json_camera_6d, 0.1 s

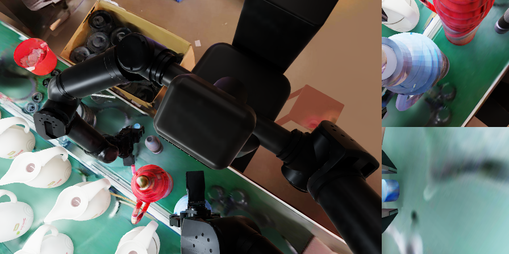R -270 6 1094, 3 -34 94, -100 -5 2, 48. L 10 273 662, -3 27 96, 100 -2 3, 100. Camera 1076, 0 -27 -96
{"right": {"position": [-0.270, 0.006, 1.094], "rotation": [-0.039, 0.939, 0.342, -0.999, -0.047, 0.016], "gripper": 0.048}, "left": {"position": [0.010, 0.273, 0.662], "rotation": [-0.031, -0.964, 0.265, 0.999, -0.023, 0.032], "gripper": 0.100}}

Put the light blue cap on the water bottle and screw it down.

{"right": {"position": [-0.271, 0.005, 1.094], "rotation": [-0.038, 0.939, 0.342, -0.999, -0.047, 0.016], "gripper": 0.050}, "left": {"position": [0.010, 0.273, 0.662], "rotation": [-0.030, -0.964, 0.266, 0.999, -0.022, 0.033], "gripper": 0.100}}
